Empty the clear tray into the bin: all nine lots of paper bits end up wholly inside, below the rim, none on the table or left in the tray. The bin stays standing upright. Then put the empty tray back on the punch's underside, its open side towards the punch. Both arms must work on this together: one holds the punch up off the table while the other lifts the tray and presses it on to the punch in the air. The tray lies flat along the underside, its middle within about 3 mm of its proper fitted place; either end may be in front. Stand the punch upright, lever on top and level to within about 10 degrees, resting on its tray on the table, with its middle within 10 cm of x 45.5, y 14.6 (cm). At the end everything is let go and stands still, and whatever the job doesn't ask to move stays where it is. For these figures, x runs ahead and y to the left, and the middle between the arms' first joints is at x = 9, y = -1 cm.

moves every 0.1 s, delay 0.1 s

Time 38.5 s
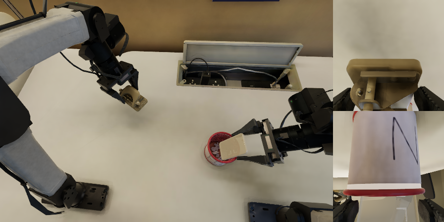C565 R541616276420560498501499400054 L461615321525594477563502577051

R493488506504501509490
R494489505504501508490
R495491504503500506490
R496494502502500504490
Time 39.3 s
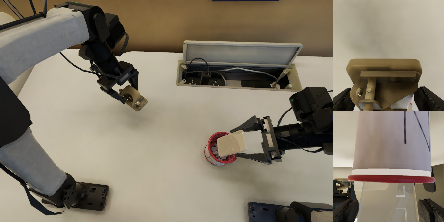C565 R539613278416554501500503400054 L461615321525594477563502577051

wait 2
R501498499499499497490
R501495497498498495490
R502489497497495489490
R503485497497492483490
R502482496497489478490
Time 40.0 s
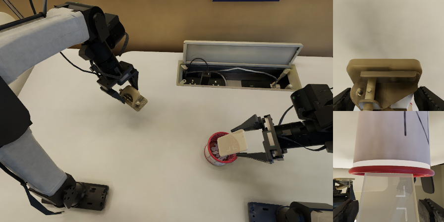C565 R539610278418557499503503400054 L461615321525594477563502577051

R503483494497488475490
R503485492497488474490
R503486493498488474490
R501488496500488476490
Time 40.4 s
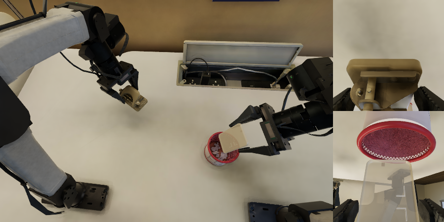C565 R537602279430571491519507402054 L461615321525594477563502577051

R499489500502487477490
R497492505505487481490
R496493510508487484490
R497498514511487488490
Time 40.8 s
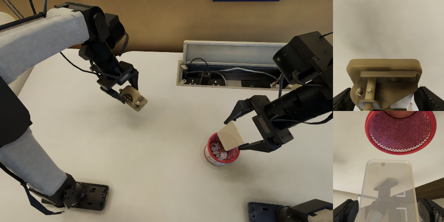C565 R533596279444582487536509407054 L461615321525594477563502577051

R496500517513486491490
R496502520515486493490
R493501523517485495490
R491500526519484496490
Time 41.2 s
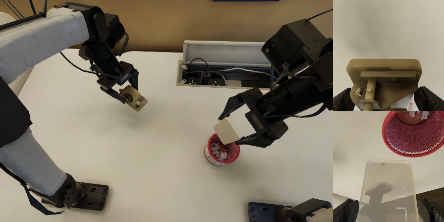C565 R531595282450586489549517414054 L461615321525594477563502577051

R490499528520484497490
R489499530521483497490
R488499531522483497490
R486502531522483497490
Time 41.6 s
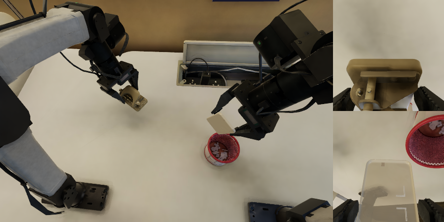C565 R527594287451587495561530427054 L461615321525594477563502577051

R485504531523483497490
R485508531523483497490
R485511531524482498490
R485515530524483497490
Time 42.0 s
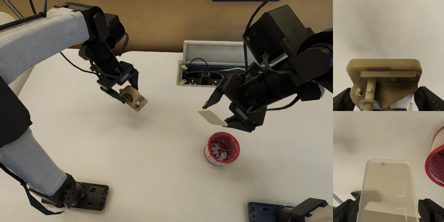C565 R523594292451587502573542445054 L461615321525594477563502577051

R485518528524483497490
R483518528524483497490
R482516529525483497490
R482515529525484497490
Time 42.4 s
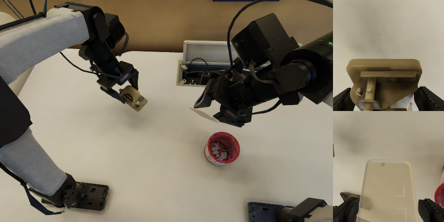C565 R519599296450586510580550468054 L461615321525594477563502577051

R482514529526484497490
R482513528526484497490
R481512528527484497490
R480510527527485497490
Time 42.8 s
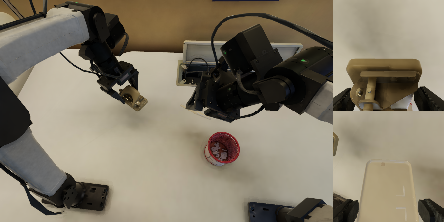C565 R514603300448584517584553493054 L461615321525594477563502577051

R480509526527485497490
R479508525527486498490
R480507525527486498490
R480506523528486498490
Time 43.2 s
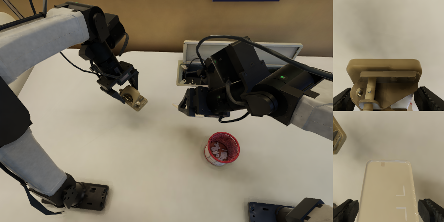C565 R509606302446580525584551517054 L461615321525594477563502577051

R479504523528486498490
R478506522529487498490
R478507523529487498490
R477512522529488498490
